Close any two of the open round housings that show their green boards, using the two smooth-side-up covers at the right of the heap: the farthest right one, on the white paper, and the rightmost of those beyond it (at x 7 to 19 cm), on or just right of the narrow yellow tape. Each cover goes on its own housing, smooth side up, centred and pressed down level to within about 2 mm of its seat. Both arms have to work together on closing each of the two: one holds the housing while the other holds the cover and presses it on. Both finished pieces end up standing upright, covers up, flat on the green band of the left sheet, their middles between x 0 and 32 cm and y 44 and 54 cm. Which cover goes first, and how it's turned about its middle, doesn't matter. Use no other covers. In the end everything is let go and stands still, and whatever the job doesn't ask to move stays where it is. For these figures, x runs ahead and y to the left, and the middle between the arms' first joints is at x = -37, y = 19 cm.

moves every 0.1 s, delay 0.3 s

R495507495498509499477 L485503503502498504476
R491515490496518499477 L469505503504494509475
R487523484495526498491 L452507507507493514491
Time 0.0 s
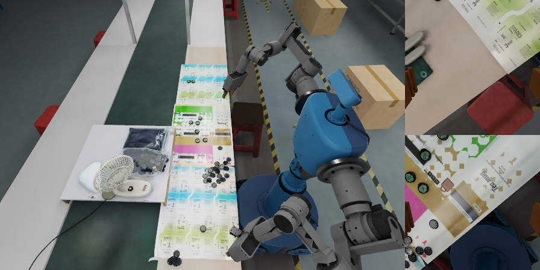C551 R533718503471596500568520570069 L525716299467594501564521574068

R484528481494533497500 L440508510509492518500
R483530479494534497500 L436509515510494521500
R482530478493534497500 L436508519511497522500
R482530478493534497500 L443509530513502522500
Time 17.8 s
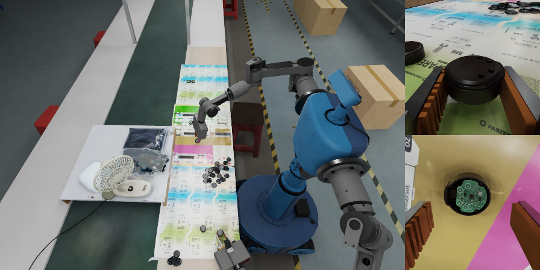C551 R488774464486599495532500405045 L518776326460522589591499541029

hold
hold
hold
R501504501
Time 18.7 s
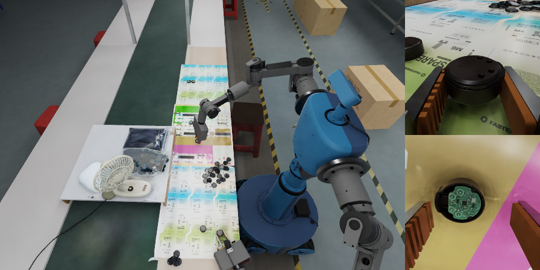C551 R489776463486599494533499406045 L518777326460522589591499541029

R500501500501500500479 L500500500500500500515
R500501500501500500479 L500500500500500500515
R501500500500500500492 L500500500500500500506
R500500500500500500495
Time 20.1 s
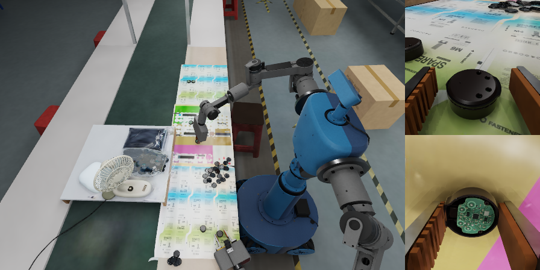C551 R489778463486599495533500406029 L518776327460522589591499541043

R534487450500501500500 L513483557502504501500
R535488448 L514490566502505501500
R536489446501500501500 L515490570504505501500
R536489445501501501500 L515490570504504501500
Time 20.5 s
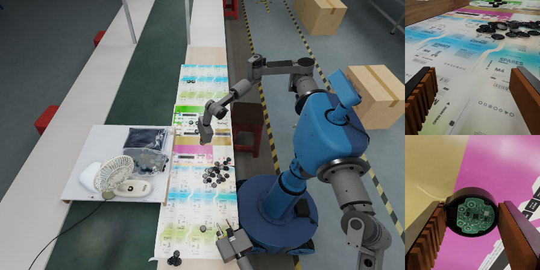C551 R498768452486599495531499405029 L520765339462521590592499539043

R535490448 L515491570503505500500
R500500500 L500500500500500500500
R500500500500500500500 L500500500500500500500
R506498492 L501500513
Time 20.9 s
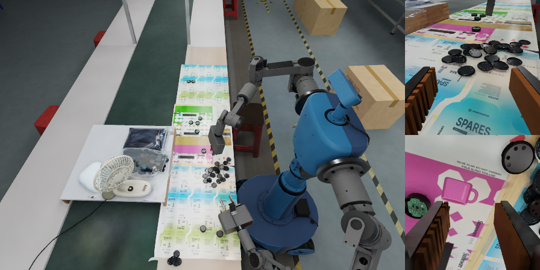C551 R513764430485599496528500404026 L526761367468516593594500533043

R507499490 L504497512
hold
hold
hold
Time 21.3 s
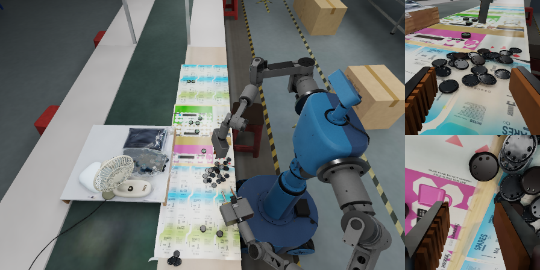C551 R515763426485599496528500404026 L528760372470515594595499531043

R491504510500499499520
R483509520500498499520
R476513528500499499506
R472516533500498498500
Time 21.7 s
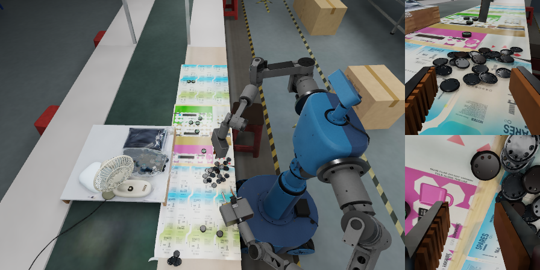C551 R514763427486599496529500404033 L527760372470515594595499531043

R475516529
R479515523500500499500
R485513517
R490510511500500499500
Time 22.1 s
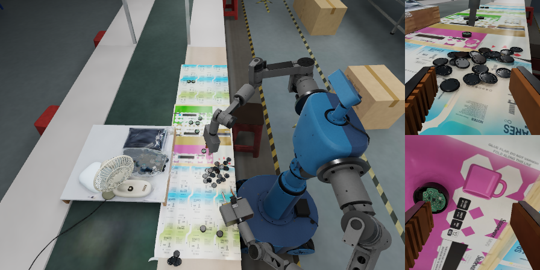C551 R503769439487599496532500405045 L527760372470515594595499531043

R495505505
hold
hold
hold
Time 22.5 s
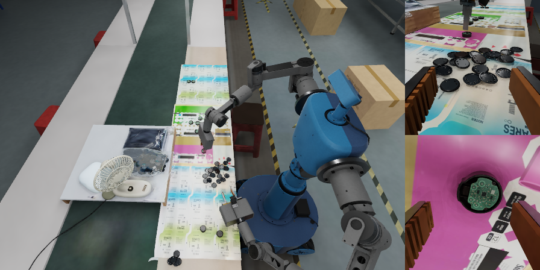C551 R497773446489599496532500405045 L527760372470515594595499531043

hold
R503502498
R506503496500499500500
R504505497
R502507500
R501509500
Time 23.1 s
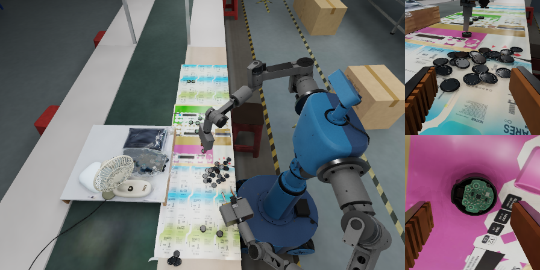C551 R498774445489599496533500406045 L527760372470515594595499531043

R500511500
R500508500
R500504499
R500501500500500500479
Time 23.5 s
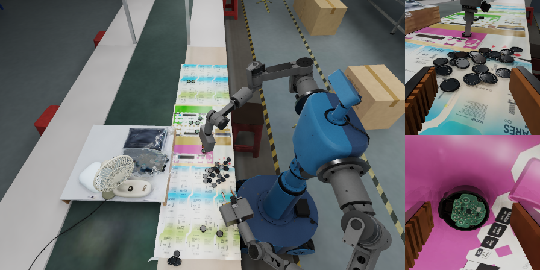C551 R499777445489599496533500405045 L527760372470515594595499531043

R500500500500500500479
R500500500500500500492
R500500500500500500495
hold
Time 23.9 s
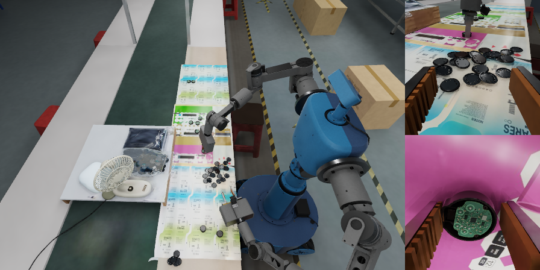C551 R499779445489599496532500405031 L527760372470515594595499531043

hold
R500500500500500500506
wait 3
R501486499 L504497517501501500500
R501472498 L507495534502502501500
R513472483500502500500 L510493548502503501500
R525476469501505500500 L512493555502504500500
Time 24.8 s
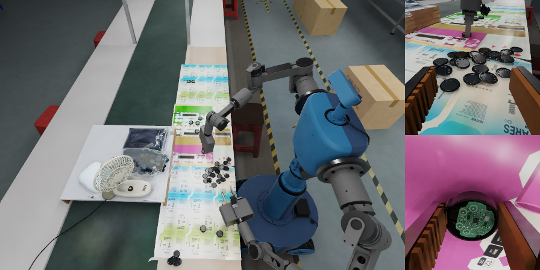C551 R499778444489599496533500406029 L527761372469516594595499531043

R532481459501505501500 L506498549502503500500
R535483454500505501500 L499506540
R534486456500505500500 L496508531
R531487460500504500500 L496507524
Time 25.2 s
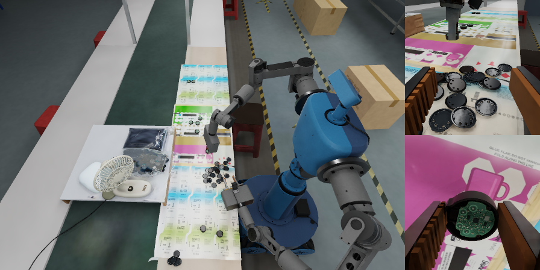C551 R507768435489599497527500404029 L531758392473513596596499527043

R526494467 L498504512
R522500472500501500500 L500501504
R516503479
R512504483
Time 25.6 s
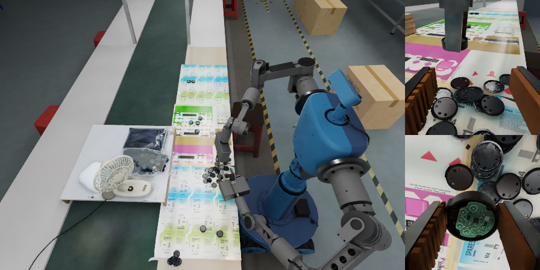C551 R520762418488599498520500402029 L529761403474512596596499527043

R506502492
R503500497
hold
hold
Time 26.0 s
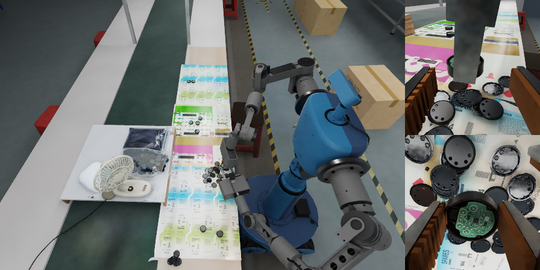C551 R526763410488599498519500402029 L529761404474512596596499527043

L496503508
L492506516500499500500
L494504518
L495503517
L497501510500500500477
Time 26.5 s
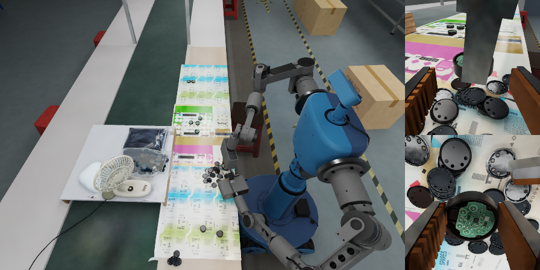C551 R527763410488599498519500402029 L528762406473512596596499527043

L499500503500500500477
L500500500500500500491
L500500500500500500492
L500500500500500500492
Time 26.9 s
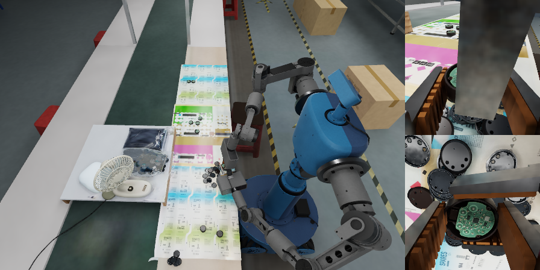C551 R527763410488599498519500402029 L526763411473512595596499528029

L500500500500500500492
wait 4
R500500500500500500514
R500500500500500500508
hold
hold
hold
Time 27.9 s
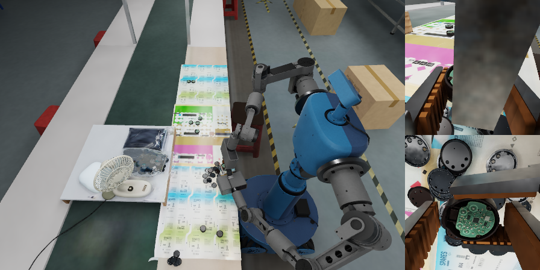C551 R527763410488599498519500402038 L526763411473512595596499528029

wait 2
R500492500
R500483500
R497484504500492500505
R495489508501484500505
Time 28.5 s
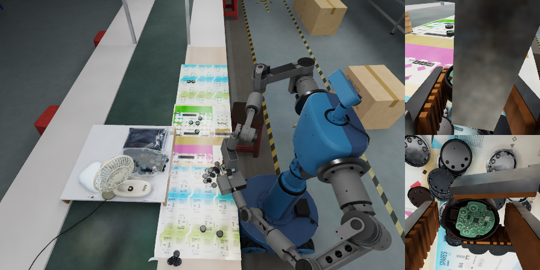C551 R527762410488599498519500402038 L526763411473512595596499528029

R490495514501471499500
R487500518502460499500
R486502521502458499500
R487503520501457499500
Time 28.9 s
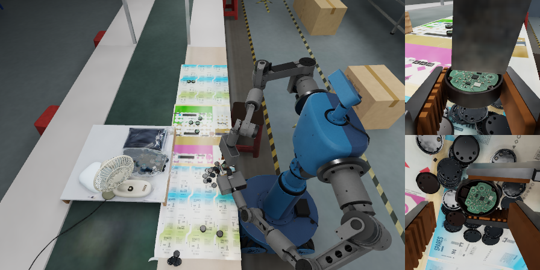C551 R526757412489599497539501408042 L526763411473512595596499528029

R489509517501457498500
R492514513502457498500
R496520507502457499500
R498523504502457499500
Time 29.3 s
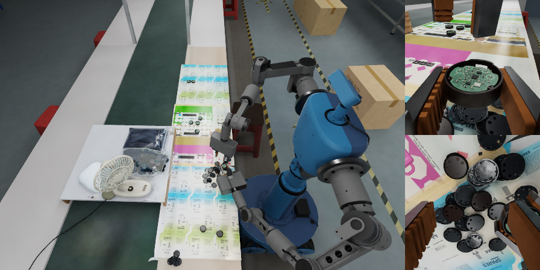C551 R520758420494600494588502452042 L526763411473512595596499528029

R499524503501465498500
R499523502501473499500
R500521501501486500500
R500519501
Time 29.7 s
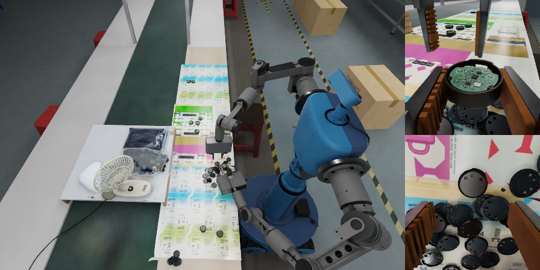C551 R518766424500600495599500515042 L526763411473512595596499528029

R500511500
R500503500
hold
hold
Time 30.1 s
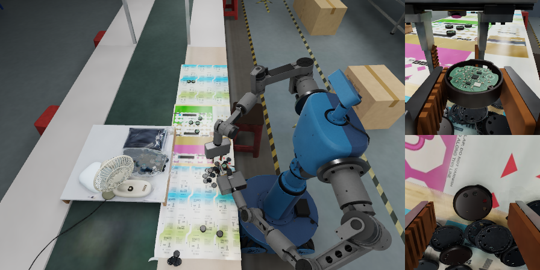C551 R518775425502600496595500532042 L526763411473512595596499528029

hold
R500505500
R500509501499500499500
R501510501
R500509500
R500506500
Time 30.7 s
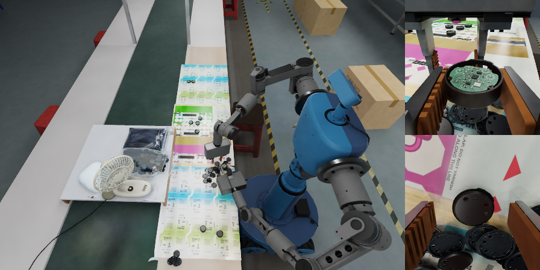C551 R517776425502600496595500532042 L526763411473512595596499528029

R500504499
R500503500
R500502500
hold
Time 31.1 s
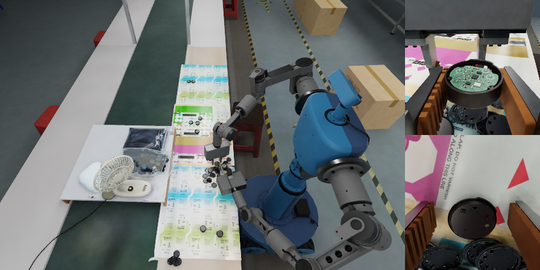C551 R518779425502600495595499532042 L526763411473512595596499528029

hold
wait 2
R500500500500500500483
R501500499500500500483
R501501500500500500493
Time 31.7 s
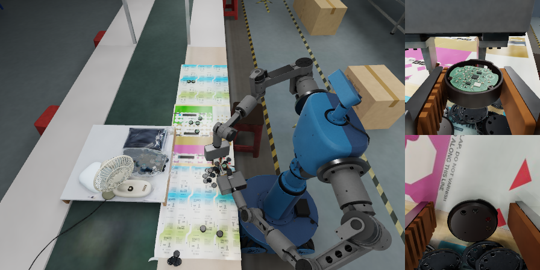C551 R518780425502600495595499532042 L526763411473512595596499528029

R500500500
hold
hold
hold
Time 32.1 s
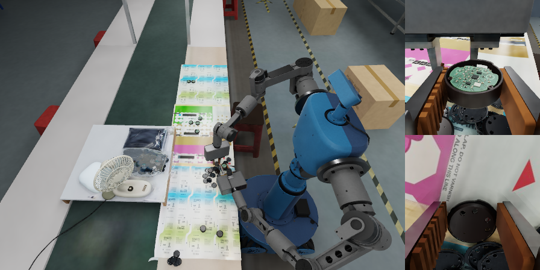C551 R517780425502600495594500533028 L526763411473512595596499528029

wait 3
R500489500500501500500
R500479500500503500500
R500476499500518500500
R501477499500532500500
R501476499500538500500
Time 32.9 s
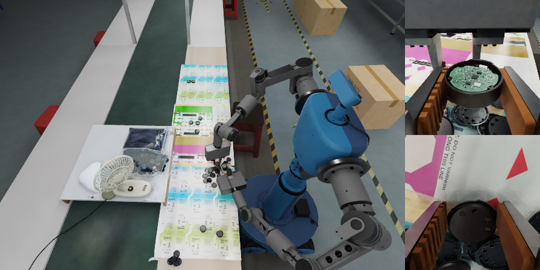C551 R518777424502600495595500532028 L526763411473512595596499528029

R500475500501542500500
R501474499501542500500
R502474498500542500500
R505479495500542500500
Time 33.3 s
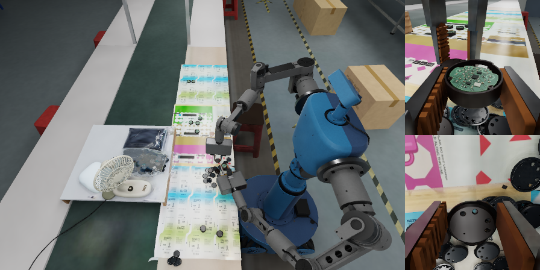C551 R519767423500600495598499482028 L526763411473512595596499528029

R508483493500542500500
R512489489500542500500
R514493486501542500500
R514496486501535500500 L501500510
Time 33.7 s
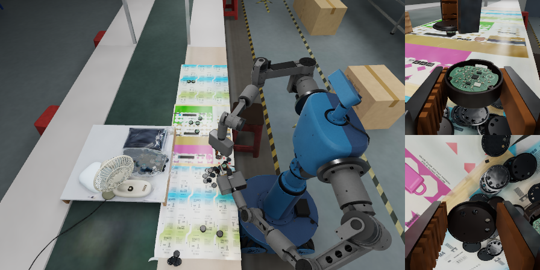C551 R520758422497600496566499425028 L526763411473512595596499528028

R513497488500530500500 L501500520
R510504491500518500500 L501499514
R507510493500507500500 L501499505
R504509496
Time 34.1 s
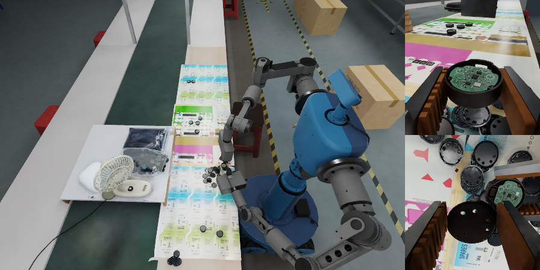C551 R526755417496600499512499401028 L526764414472513595596499528028

R501506499
R500503500
hold
hold
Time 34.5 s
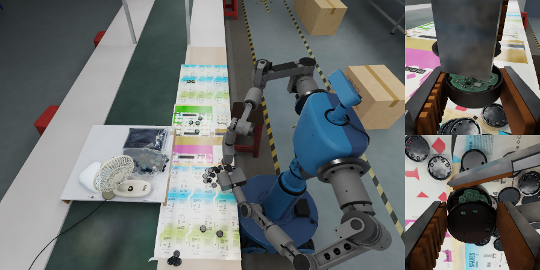C551 R528758415496600500500500400028 L527763417473512596596499527028

hold
R502500501
R503501501
R502501501
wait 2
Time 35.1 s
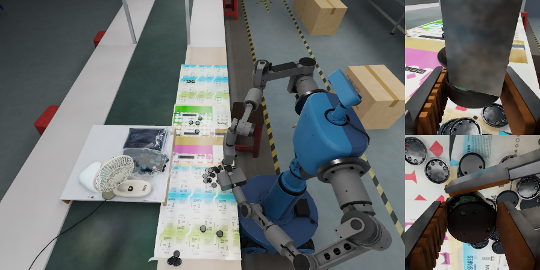C551 R529758414496600499501500400028 L527763417473512596596499527028

hold
R498501502
R497501503
R498501502
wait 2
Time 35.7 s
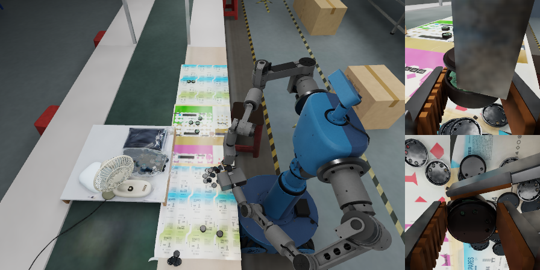C551 R529759415496600499501500400028 L527763417473512596596499527028

hold
R500501501
R500503501
R500505501
R500507500
R500507500
R500506500
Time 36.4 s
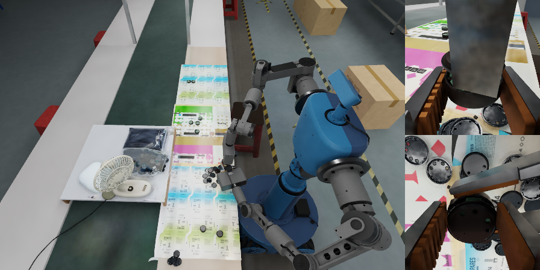C551 R528760415496600499500499400028 L527763417473512596596499527028

R500505500
R500505500
R500503501
hold
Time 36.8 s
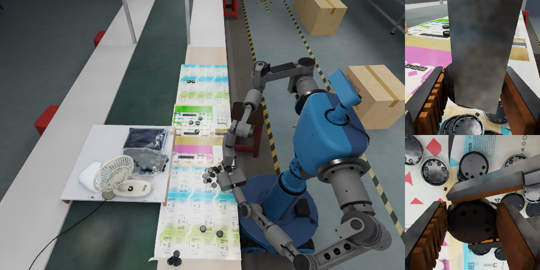C551 R528762415496600499501499400028 L526764416473513595596499528028

hold
hold
R501498501501500500509
R501495501501500500509
R501487500
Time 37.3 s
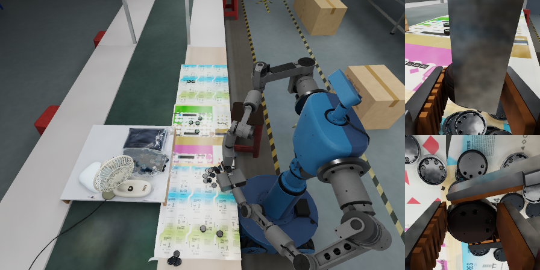C551 R528763414495600499501499400028 L526765416472513595596499528028

R500480500
R496483514 L493501486499498500490
R492489527 L486501473499497499490
R497484541 L478502458497496499490
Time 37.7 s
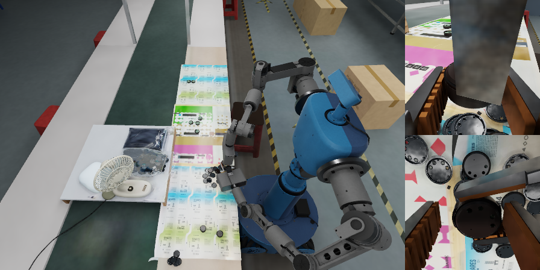C551 R528760415496600500501500400036 L526764416472513595596499528028

R505477548 L473503447496496499490
R507476545 L470503441496496499490
R509478537 L469503440496495499490
R508484526 L469502440495495499490
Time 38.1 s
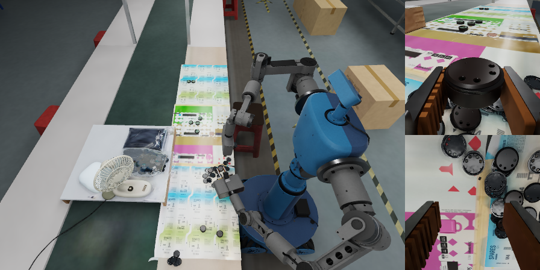C551 R528753427496600500502500400036 L520764403469515594595498532028

R505489519 L469502440495495499490
R502494509 L469502440496495500490
R500498503 L470503440496495499490
L470503440495495498490
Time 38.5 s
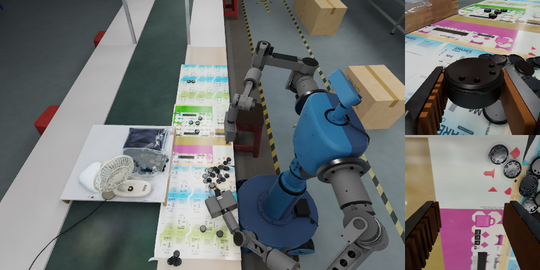C551 R531745441496600500501500400036 L507765379463521590592497538028

L470502440495495499490
L472502444496495499490
L474502449497496499490
L480507461497497500490
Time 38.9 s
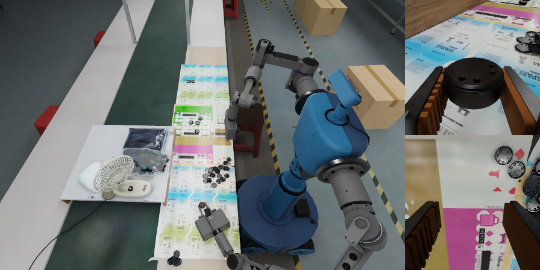C551 R531744443496600500501500400036 L494766353457528586589498545028

L484513470
L489518479
L492521485
L497516495
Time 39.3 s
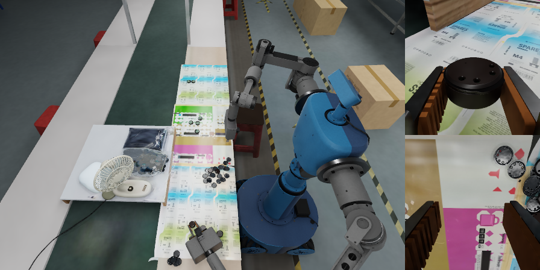C551 R531744443496600500501500400036 L484768332452532582586499551028

L500510501
L500507501
L500505500
L500504501
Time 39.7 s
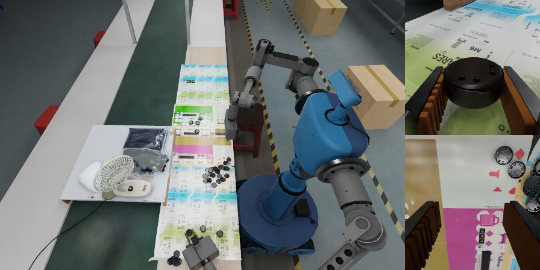C551 R531744443496600500501500400036 L481775327452532582586500551028

L500504500
L500502500
hold
hold
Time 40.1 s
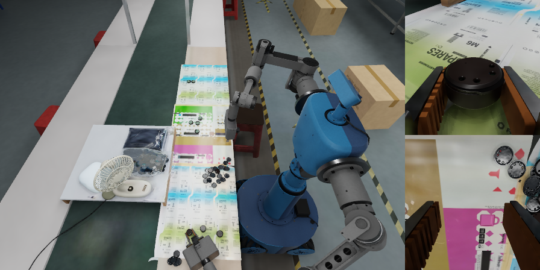C551 R531744443496600500501500400036 L481777327452532582586500551028

hold
L500501500500500499516
L500501500500500499516
L500500500500500500506
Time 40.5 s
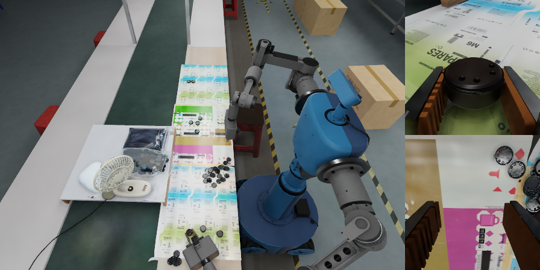C551 R531744443496600500501500400036 L481777327452532582586500550028

hold
hold
hold
L502490496
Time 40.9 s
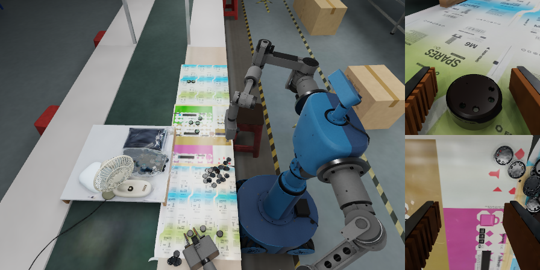C551 R531744443496600500501500400036 L481777328453532582587499550043

L504479493
L506476484
L509476481
L508482484
L506488487
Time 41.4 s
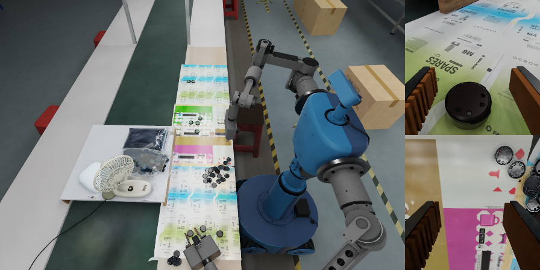C551 R531744443496600500501500400036 L483772326453532582587498550043

L503494494
L500498498
hold
hold
